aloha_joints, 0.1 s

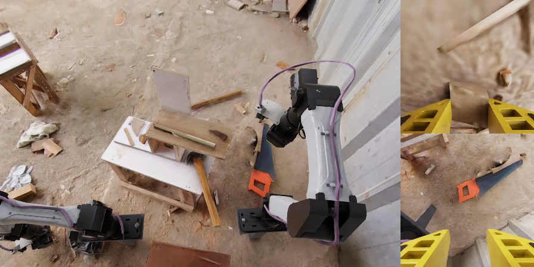R joints -9 67 76 -87 -6 -57, 199 -277 510, 24 7 -97, 74 -66 13, 35. L joints 85 161 78 -7 0 -33, 30 621 10, 0 -1 -100, 88 47 0, 31. Camera -174 -24 1132, 53 -3 -85, -5 -100 0
[1.486, 2.808, 1.358, -0.122, 0.007, -0.570, 0.33, -0.150, 1.163, 1.334, -1.517, -0.107, -0.987, 0.37]

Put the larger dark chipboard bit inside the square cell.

[1.485, 2.747, 1.342, -0.176, 0.005, -0.571, 0.21, -0.150, 1.163, 1.334, -1.517, -0.107, -0.987, 0.37]
